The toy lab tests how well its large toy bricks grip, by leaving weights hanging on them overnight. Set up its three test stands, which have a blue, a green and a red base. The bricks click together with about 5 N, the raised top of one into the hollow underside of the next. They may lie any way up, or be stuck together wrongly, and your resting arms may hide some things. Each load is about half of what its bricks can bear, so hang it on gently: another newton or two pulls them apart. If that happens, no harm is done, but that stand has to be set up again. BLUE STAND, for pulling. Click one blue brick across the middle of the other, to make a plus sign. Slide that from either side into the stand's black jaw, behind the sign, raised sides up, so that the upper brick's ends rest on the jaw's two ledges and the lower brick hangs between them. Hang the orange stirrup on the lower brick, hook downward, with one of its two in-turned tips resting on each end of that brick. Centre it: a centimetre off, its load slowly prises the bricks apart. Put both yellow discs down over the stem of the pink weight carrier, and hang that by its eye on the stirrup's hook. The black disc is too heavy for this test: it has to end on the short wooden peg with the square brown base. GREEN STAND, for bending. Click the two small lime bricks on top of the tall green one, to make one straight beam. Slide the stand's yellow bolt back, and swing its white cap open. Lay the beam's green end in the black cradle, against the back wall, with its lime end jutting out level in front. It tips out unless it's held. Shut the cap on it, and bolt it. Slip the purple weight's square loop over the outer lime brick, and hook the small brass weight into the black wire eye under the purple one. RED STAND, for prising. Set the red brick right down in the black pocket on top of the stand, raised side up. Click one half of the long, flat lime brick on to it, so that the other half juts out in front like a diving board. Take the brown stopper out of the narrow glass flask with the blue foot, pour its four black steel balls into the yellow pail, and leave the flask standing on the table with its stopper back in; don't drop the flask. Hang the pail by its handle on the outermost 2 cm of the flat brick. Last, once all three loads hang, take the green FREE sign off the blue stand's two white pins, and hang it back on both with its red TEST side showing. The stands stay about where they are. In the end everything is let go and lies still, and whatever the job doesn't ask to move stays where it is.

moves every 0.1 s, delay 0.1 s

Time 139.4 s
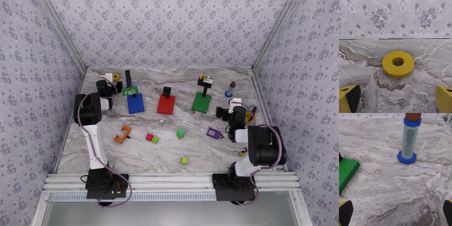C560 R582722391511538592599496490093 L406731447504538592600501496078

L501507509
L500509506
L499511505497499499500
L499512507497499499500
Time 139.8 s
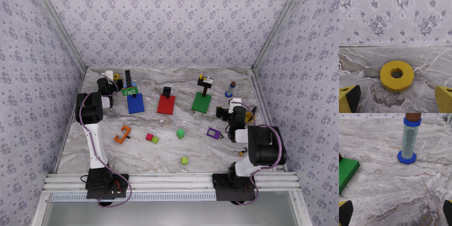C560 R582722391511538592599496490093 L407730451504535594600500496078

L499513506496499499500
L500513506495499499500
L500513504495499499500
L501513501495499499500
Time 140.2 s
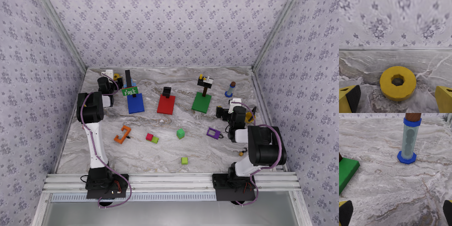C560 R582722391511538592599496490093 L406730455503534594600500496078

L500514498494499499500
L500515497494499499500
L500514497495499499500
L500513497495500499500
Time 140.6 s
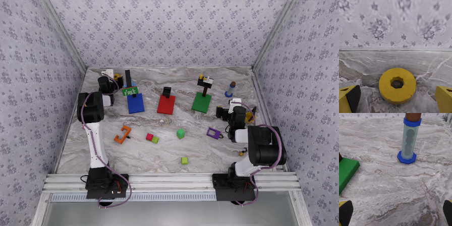C560 R582722391511538592599496490093 L406730455503534594600499497078

L500513497495500500500
L500512497495500500500
L500512497495500500500
L500512497495500500500
L500512497495500500500
L500512497495500500500
L500511498496500500500
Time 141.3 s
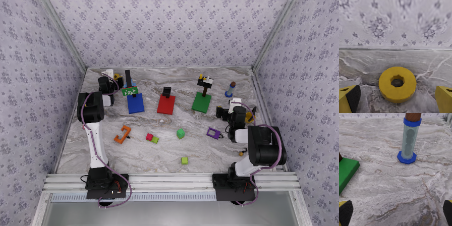C560 R582722391511538592599496490093 L406731455503535594600499497078

L500508498497500500500
L500505499
hold
hold
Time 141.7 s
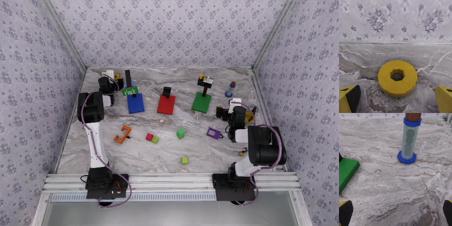C560 R582722391511538592599496490093 L407733454503538593600499497078

hold
L500503506
L500504513
L500504511
L500506510
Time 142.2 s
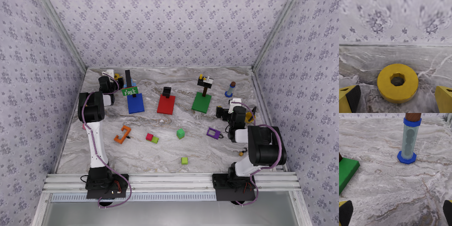C560 R582722391511538592599496490093 L406734457503537593600499497078

L500506508
L500505510
L500505507
L500504506
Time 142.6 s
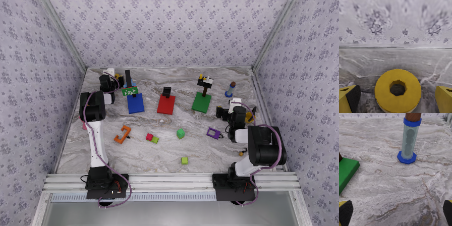C560 R582722391511538592599496490093 L406735460503537593600499497078

L500504506
L500504507
L500505508
L500505506
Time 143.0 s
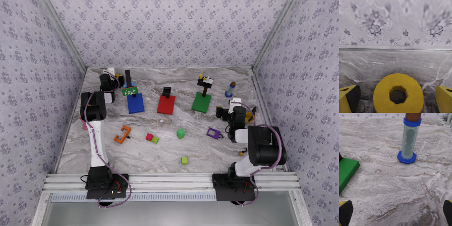C560 R582722391511538592599496490093 L406736463503537593600499497078

L500504503
L501503501
L501501500499500500464
L500500500500500500464
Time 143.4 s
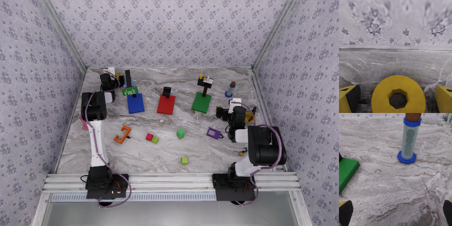C560 R582722391511538592599496490093 L406736463503538592600499497069

L500501500500500500482
L500500500500500500490
L500500500500500500489
L500500500500500500489
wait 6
L500477503504500500490
L500453505508500501490
L500444504508500501490
L500436503508500501490
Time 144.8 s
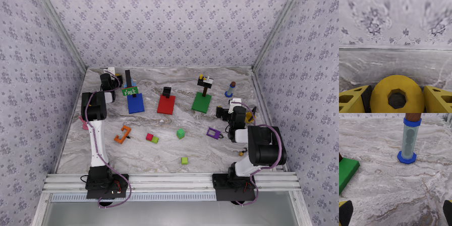C560 R582722391511538592599496490093 L406737463503538592600499497054

L488420501508501500490
L488423502509501500490
L479416500509502500490
L481431500508502500490
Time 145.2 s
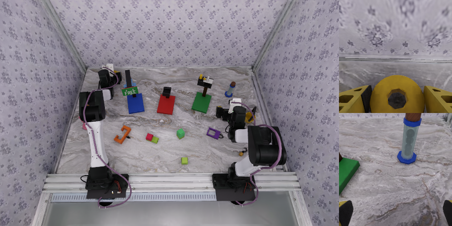C560 R582722391511538592599496490093 L405726464503538593600498497054

L472431496507501500490
L467427493507501501490
L476433494507502501490
L476434486505497500490
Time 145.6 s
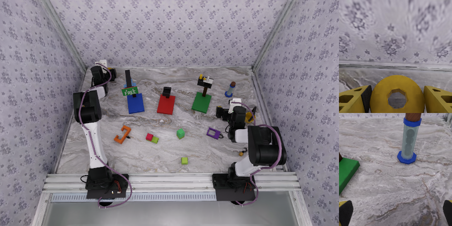C560 R582722391511538592599496490093 L396719462502539592600496499054

L477439478502492500490
L492440469499489497490
L502443463497486495490
L504451456496483494490
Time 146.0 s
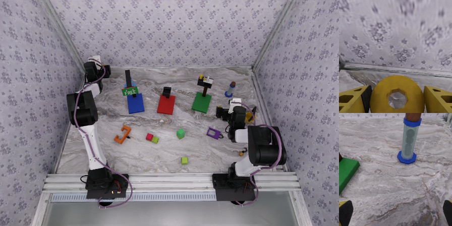C560 R582722391511538592599496490093 L393708456495542591600495507054

L505459453496481493490
L504470458496484494490
L498474456497482495490
L494476452497481495490
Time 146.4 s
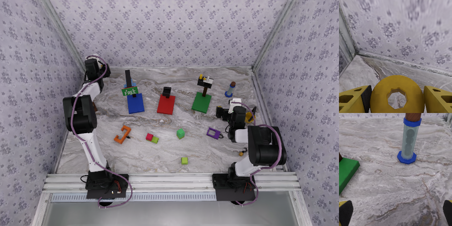C560 R582722391511538592599496490093 L396701446486547587597491520054

L495476448497480496490
L496472447499481497490
L496471447501481498490
L494474444500480498490
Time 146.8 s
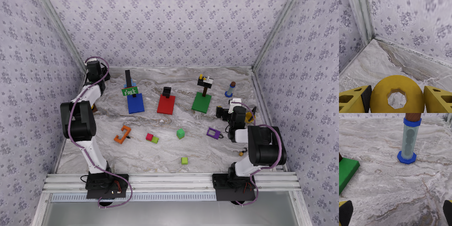C560 R582722391511538592599496490093 L397698431472554580592490539054

L493479457501484499490
L492481456501484500490
L492484451501484500490
L493485443500483500490
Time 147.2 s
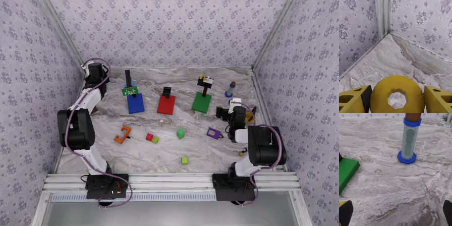C560 R582722391511538592599496490093 L396695419462556574585490551054

L494482455501486501490
L492481455503486502490
L491485451502485502490
L491490442501484502490
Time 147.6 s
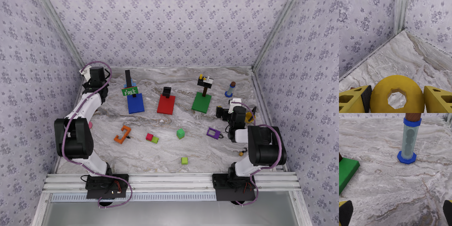C560 R582722391511538592599496490093 L396692407453556569579491561054

L492487454501486502490
L491487453502486503490
L490489450502485504490
L489492441501484505490
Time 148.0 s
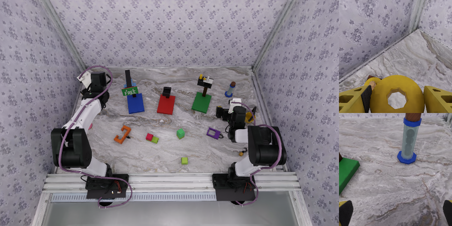C560 R582722391511538592599496490093 L396691396445555563572493569054

L490491452502487504490
L489491452503487505490
L488493449502486506490
L488495441502485507490
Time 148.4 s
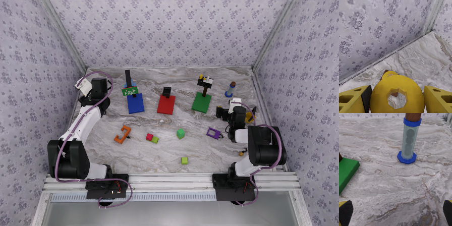C560 R582722391511538592599496490093 L395689386438552558565493575054

L488495439503484508490
L489497438503483508490
L490499450502486507490
L492503454501487507490
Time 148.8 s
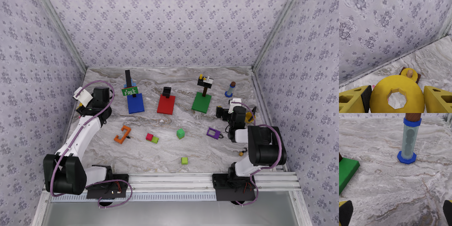C560 R582722391511538592599496490093 L394688371428547552556494583054

L494507454501487507490
L495512463498489506490
L493514474495492506490
L494513477496492506490
